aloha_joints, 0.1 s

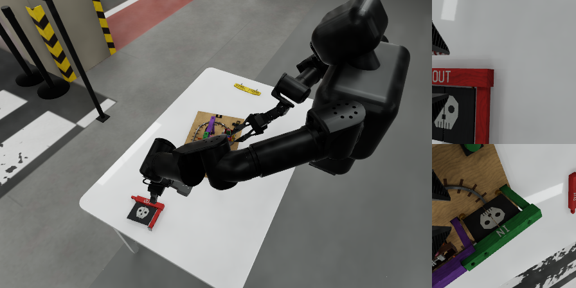R joints -32 -41 72 -136 -29 67 -24, 364 26 169, 61 47 -64, 79 -36 49, 26. L joints -85 47 -121 -56 -52 -38 -20, 524 414 85, 25 7 -97, -20 98 2, 39. Camera 49 745 1082, 31 -55 -78, -87 -50 0
[-1.488, 0.812, -2.109, -0.972, -0.902, -0.665, -0.358, 0.39, -0.560, -0.714, 1.253, -2.368, -0.504, 1.167, -0.426, 0.27]

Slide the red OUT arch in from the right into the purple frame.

[-1.469, 0.792, -2.117, -0.942, -0.918, -0.653, -0.337, 0.40, -0.560, -0.714, 1.253, -2.368, -0.504, 1.167, -0.426, 0.27]
